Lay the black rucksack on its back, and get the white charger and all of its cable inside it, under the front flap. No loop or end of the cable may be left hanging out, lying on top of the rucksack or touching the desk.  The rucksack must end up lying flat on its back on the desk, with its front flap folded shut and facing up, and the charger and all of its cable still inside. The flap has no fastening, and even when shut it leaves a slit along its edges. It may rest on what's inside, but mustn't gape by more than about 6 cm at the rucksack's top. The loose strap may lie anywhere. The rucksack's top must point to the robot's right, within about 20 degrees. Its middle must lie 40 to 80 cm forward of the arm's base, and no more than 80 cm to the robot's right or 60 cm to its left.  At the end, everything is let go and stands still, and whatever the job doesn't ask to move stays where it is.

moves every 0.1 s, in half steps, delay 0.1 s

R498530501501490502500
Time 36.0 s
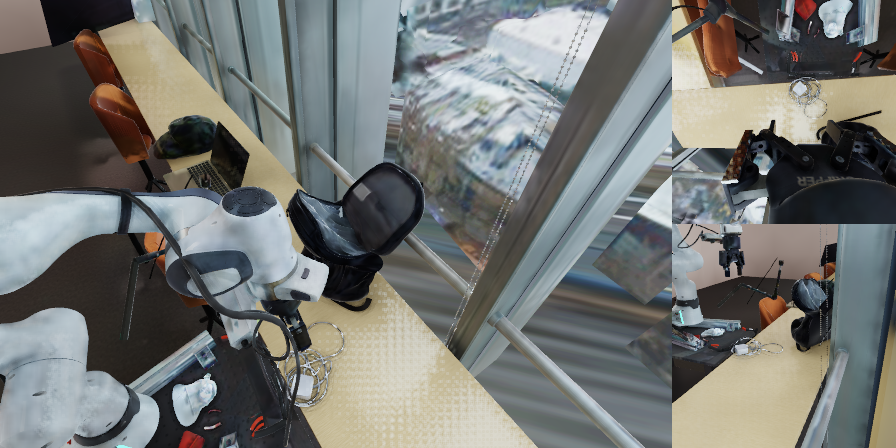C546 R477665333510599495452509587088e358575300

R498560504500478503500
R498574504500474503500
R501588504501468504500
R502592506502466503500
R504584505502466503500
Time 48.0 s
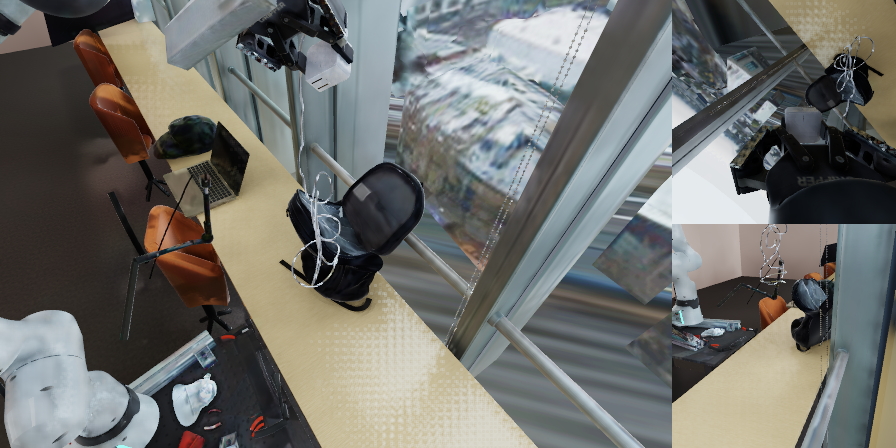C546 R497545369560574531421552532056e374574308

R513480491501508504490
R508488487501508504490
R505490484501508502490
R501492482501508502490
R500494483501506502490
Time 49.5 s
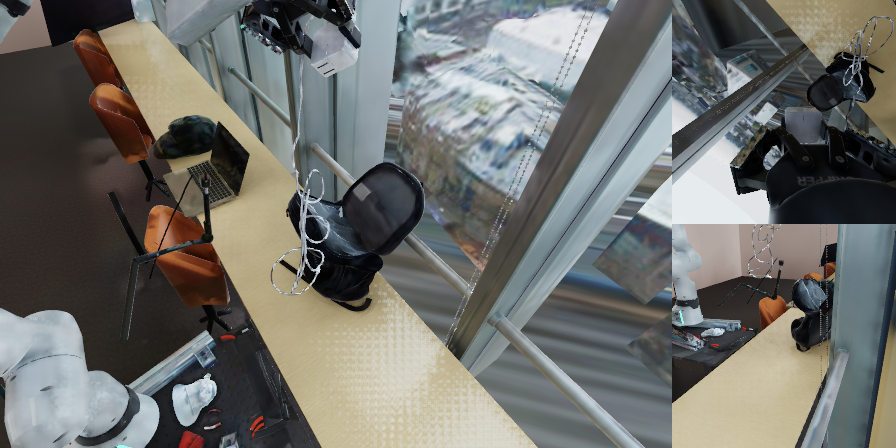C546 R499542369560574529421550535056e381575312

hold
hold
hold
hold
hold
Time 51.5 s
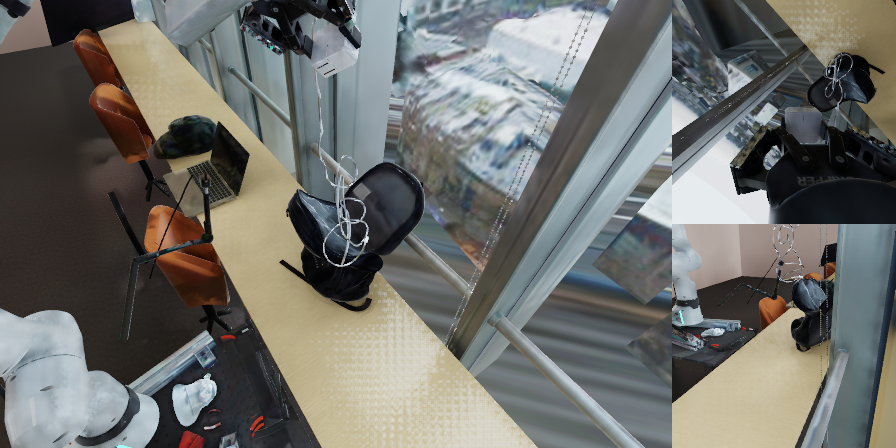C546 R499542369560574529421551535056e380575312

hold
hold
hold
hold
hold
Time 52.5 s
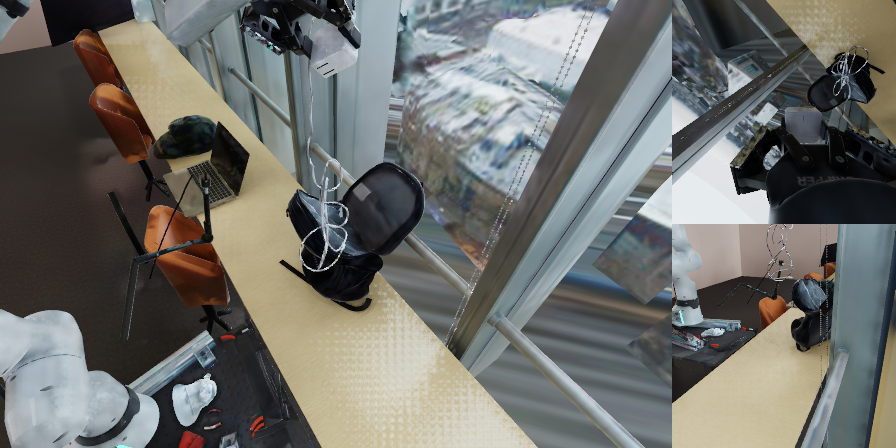C546 R499542369560574529421551535056e380574311

hold
hold
hold
hold
hold
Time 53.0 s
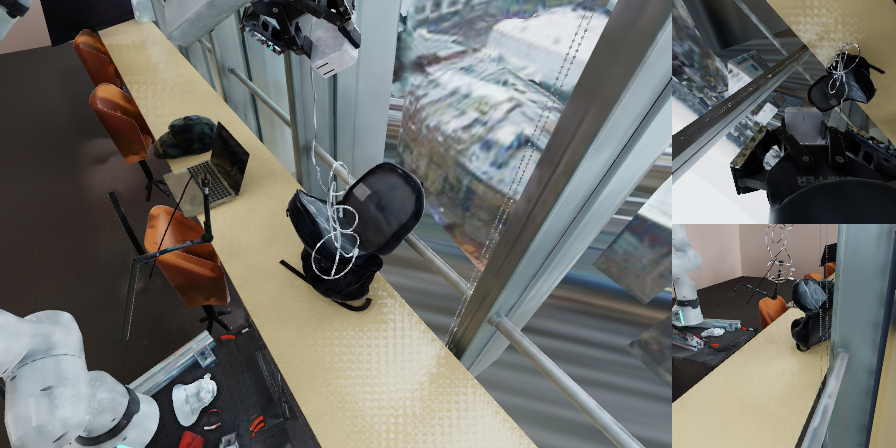C546 R499542369560574529421551535056e380574311

hold
hold
hold
hold
hold
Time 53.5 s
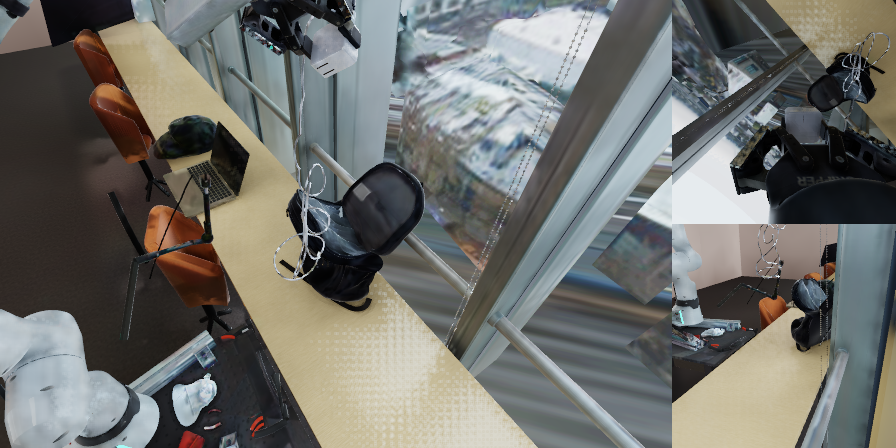C546 R499542369560574529421551535056e380574311

hold
hold
hold
hold
hold
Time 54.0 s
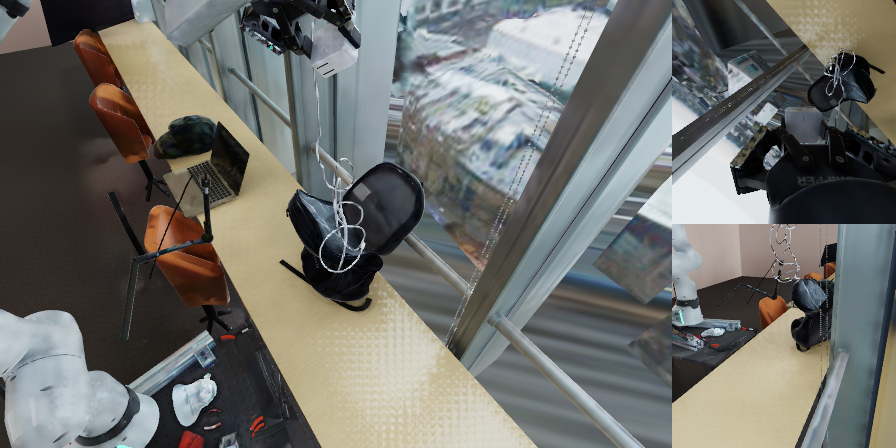C546 R499542369560574529421551535056e380574311

hold
hold
hold
hold
hold
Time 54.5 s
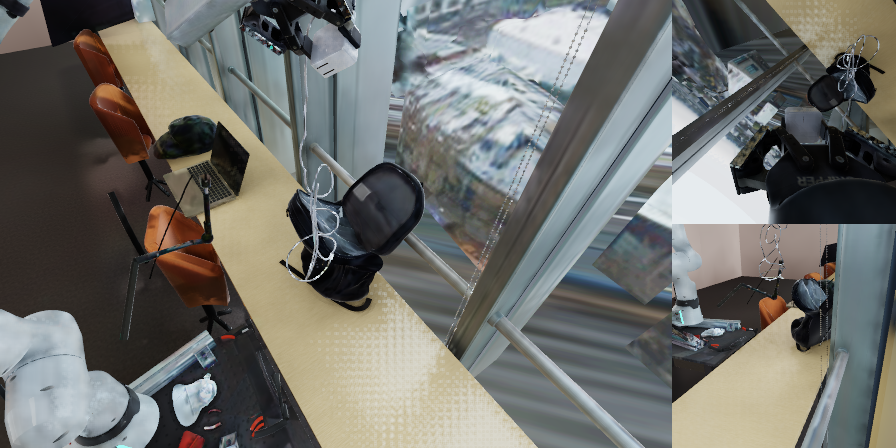C546 R499542369560574529421551535056e380575311

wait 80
R501500509
R503500518502498499490
R507500530503498498490
R509498540505496496490
R511500556508496494490
R513500569510494493490
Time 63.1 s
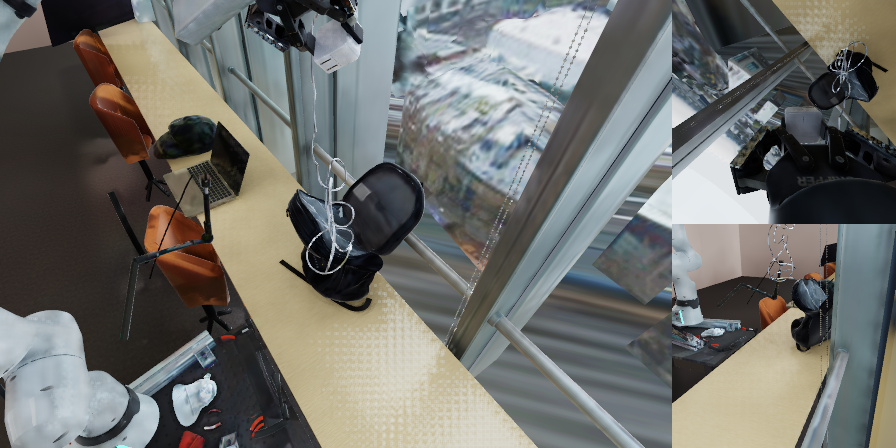C546 R500541372561573531421552534056e381575313

R514500584513492493490
R514504594514492492490
R507506574512494496490
R503508579512494496490
R504506584514492495490
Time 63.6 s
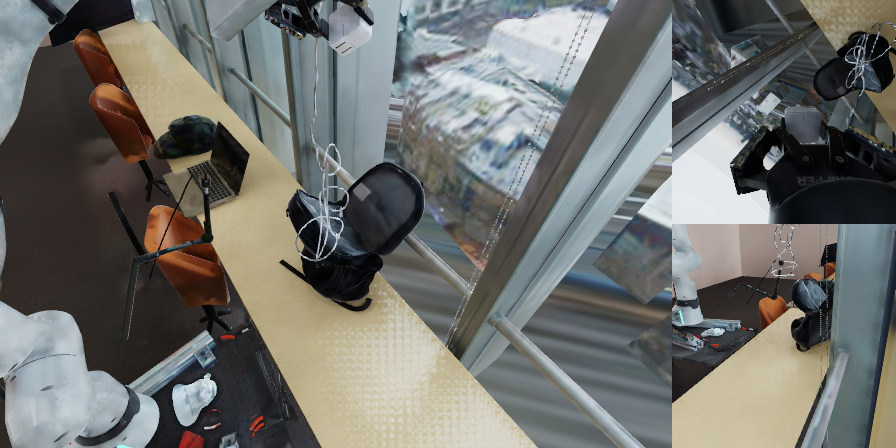C546 R504540386564567536424556532056e384575316

R503504582514492495490
R504506591514490495490
R507508594512490496490
R507506594512490496490
R508506600510488497490
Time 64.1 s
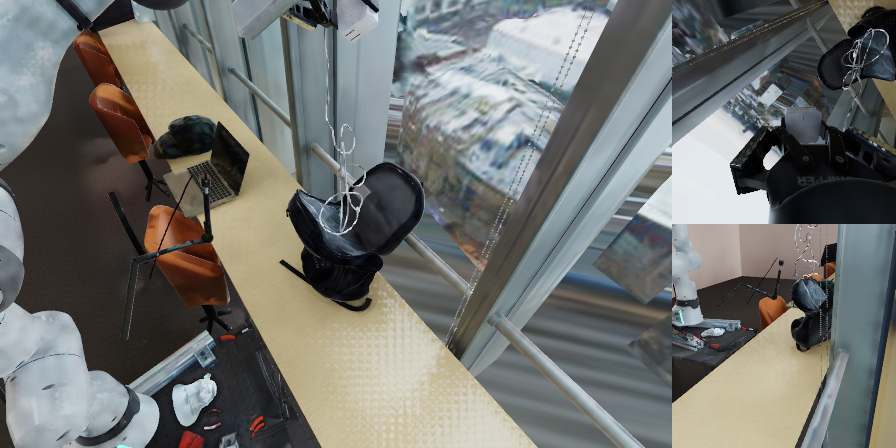C546 R507540400566562543425559531056e387576319

R511502603509486496490
R510498592509488496490
R513510592505486496490
R513520592502484496490
R509520577500484497490
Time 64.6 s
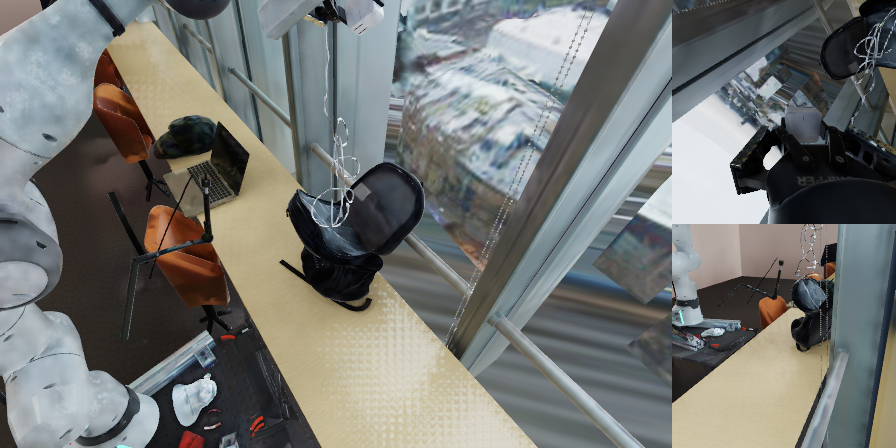C546 R511543415565558549425560528056e393579325

R508536573497484500490
R508548569494482499490
R505552565494482499490
R502564560493482500490
R500574554490482503490
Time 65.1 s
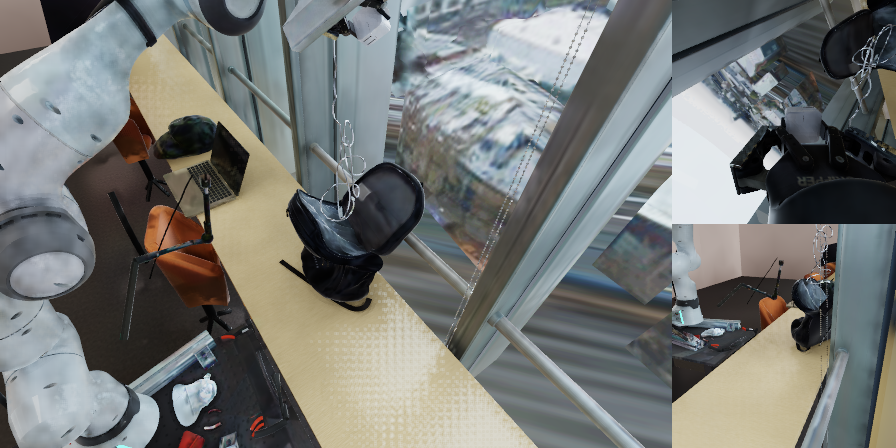C546 R515552426562560551424562519056e398582330

R496584550487482502490
R491566539490484503490
R490570534489486505490
R490578530487486507490
R490590530485486506490
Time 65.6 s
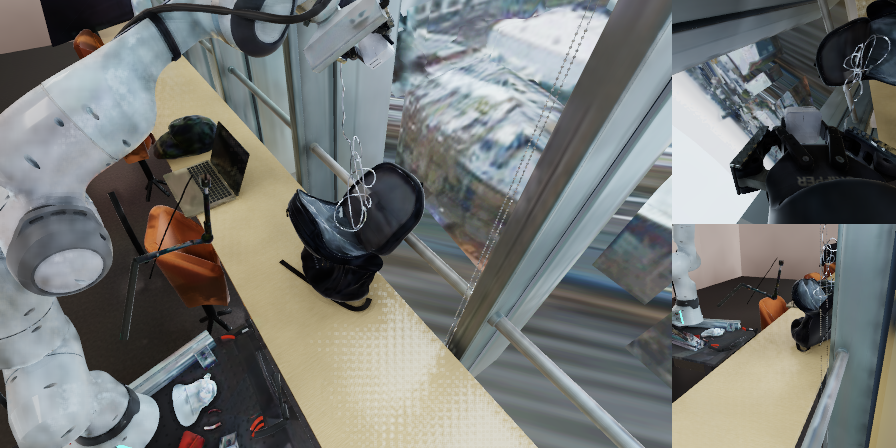C546 R518565432558565550423563508056e401584332

R486572525487488507490
R485576521487488507490
R486580518486490508490
R487592517483490510490
R483572515487492509490
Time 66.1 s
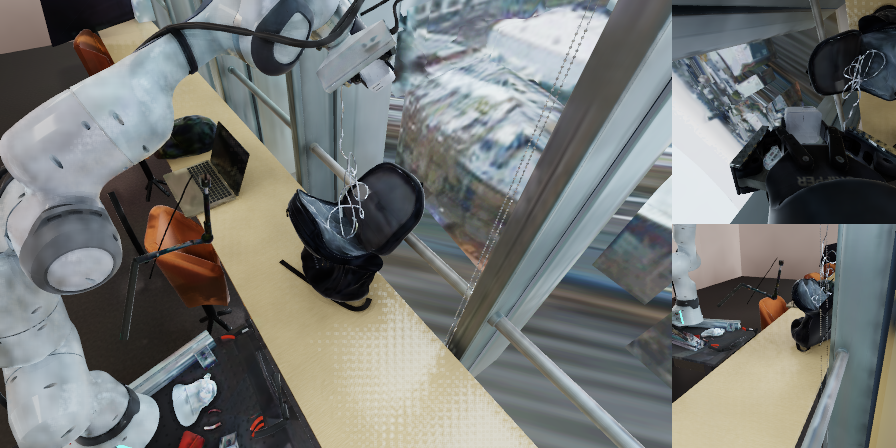C546 R520579435553571547420560499056e403585334

R484576512485494511490
R483582510484496512490
R484590509482496513490
R486600508483500515490
R489604508483502515490
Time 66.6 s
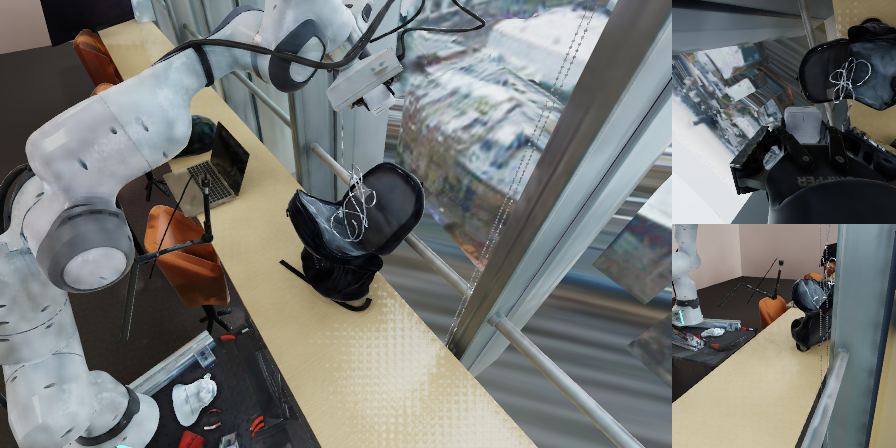C546 R522594436548577543417555493056e406587336

R487598507483504515490
R486598505485508516490
R486598505487512517490
R485590503490512517490
R487592502491516519490
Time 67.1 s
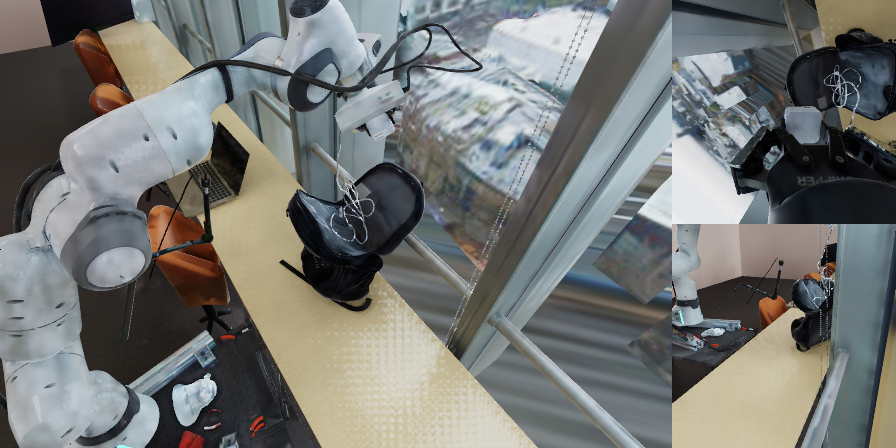C546 R524612438542583536412548491056e409590339

R487594499491520519490
R488588497491520519490
R488590497493522517490
R488592497494524519490
R485586496493524517490
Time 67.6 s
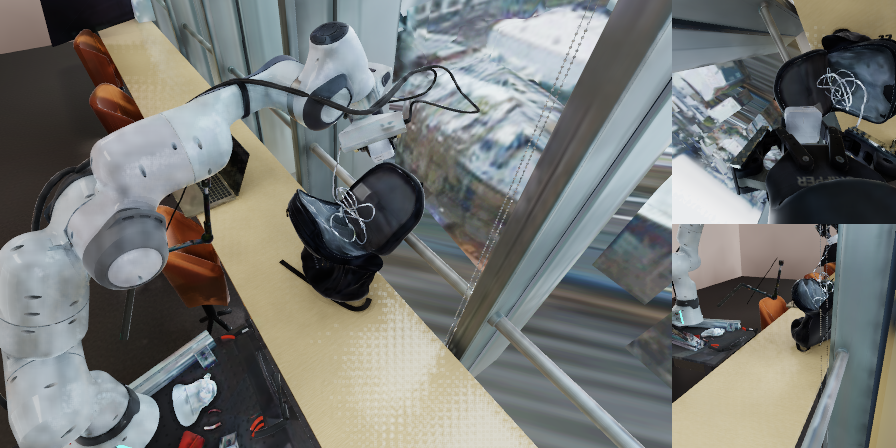C546 R526628438536588530407538499056e413594342

R485590496495524516490
R483592497495522516490
R483586497495520516490
R484578499496520515490
R484570502497518512490
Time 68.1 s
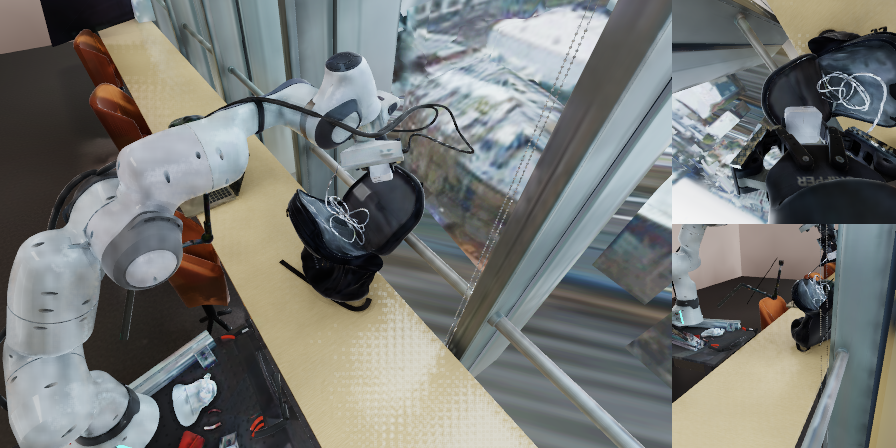C546 R528645437530592525405529510056e416598344

R482558503498516511490
R481548504499514508490
R481538504499512508490
R481532504500510507490
R482526506499510506490
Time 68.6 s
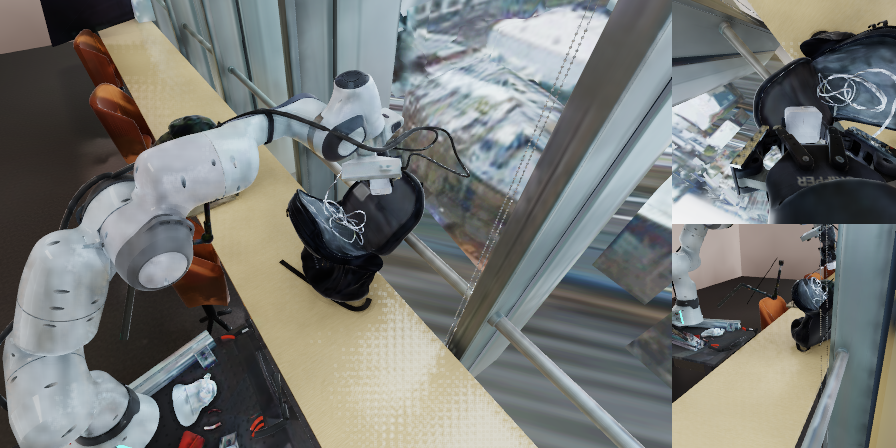C546 R529655437527594522404523517056e419601346

R482522506500510507490
R480522507500510507490
R481516509499508506490
R481514509500510507490
R484512509501514512490
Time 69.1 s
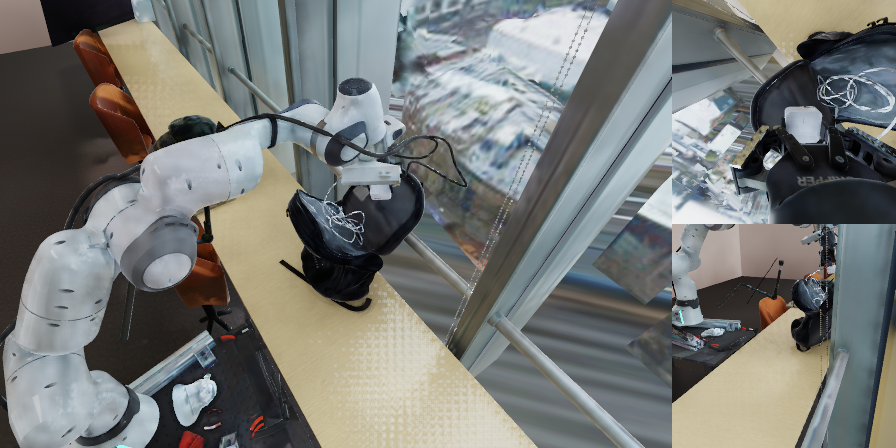C546 R529659436525595520405521521056e420602346

R484508509500512510490
R483504510499508508490
R481500511499506506490
R478498511499504506490
R477498509499504506490
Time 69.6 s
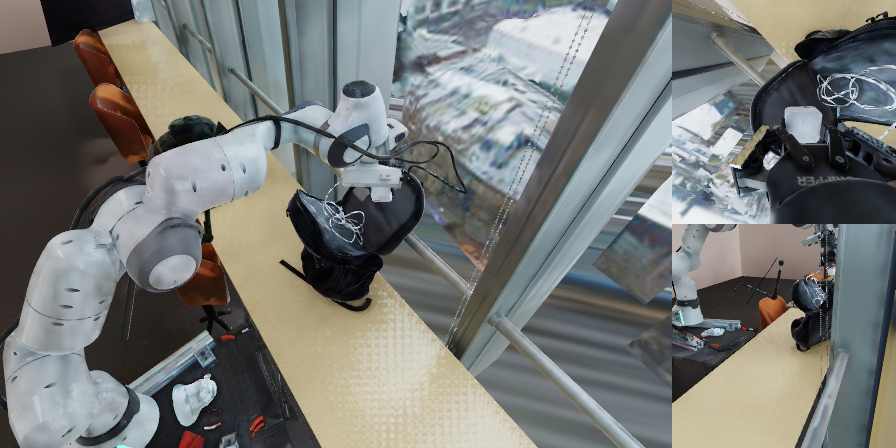C546 R530661436524595520405519525056e421604347

R477498509499504506490
R480498507
R486498505
R493498500
hold
